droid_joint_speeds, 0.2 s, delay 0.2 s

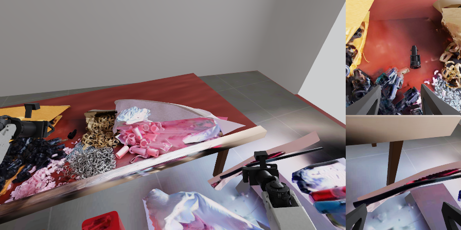R joints 6 -10 -2 106 0 -41 -1, 608 -303 -19, 86 -11 -49, -2 -98 18, 89. L joints 20 56 -7 -78 45 51 14, 700 608 123, 72 -2 -69, -4 -100 0, 48. Torso joints -485. Base. Camera 153 58 628, 79 0 -61, 0 -100 0

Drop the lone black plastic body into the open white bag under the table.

[0.00, 0.00, 0.00, 0.00, 0.00, 0.00, 0.00, 0.00, 0.00, 0.00, 0.00, 0.00, 0.00, 0.00, 0.00, 0.46, 0.000, 0.036, 0.007, -0.02]
